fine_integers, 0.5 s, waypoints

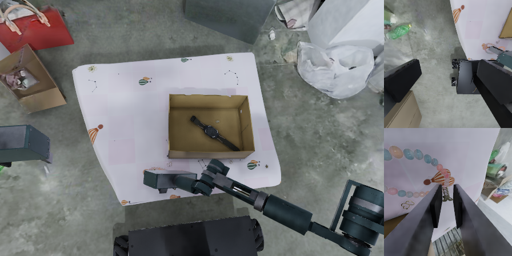R 417 142 49, 33 46 -82, 0 87 49, 14. L 426 419 345, 1 1 -100, 1 -100 -1, 80. Camera 266 119 919, 34 -14 -93, -11 -99 11
41711,14216,4891,1142,27219,7125,1428,42618,41903,34538,-31320,-117,-192,8000

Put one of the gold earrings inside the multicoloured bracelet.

41465,13731,2880,1269,26962,7463,0,42512,42080,34453,-31320,-113,-188,8000
